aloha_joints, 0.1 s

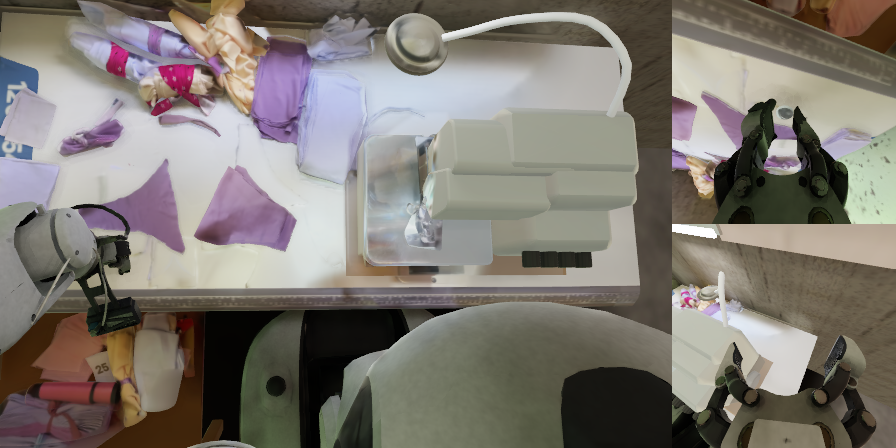R joints -96 -70 148 -119 -13 -48 73, 354 -441 337, 88 39 -27, 40 -92 -1, 121. L joints 2 -4 39 -102 166 -22 35, 228 473 29, 1 0 -100, -23 97 0, 21. Camera 159 190 859, 13 -12 -98, -6 -99 11
[0.029, -0.073, 0.682, -1.785, 2.900, -0.380, 0.611, 0.17, -1.673, -1.214, 2.590, -2.069, -0.220, -0.831, 1.277, 1.00]

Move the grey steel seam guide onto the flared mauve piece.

[0.047, -0.096, 0.692, -1.766, 2.882, -0.372, 0.586, 0.00, -1.673, -1.214, 2.590, -2.069, -0.220, -0.831, 1.277, 1.00]
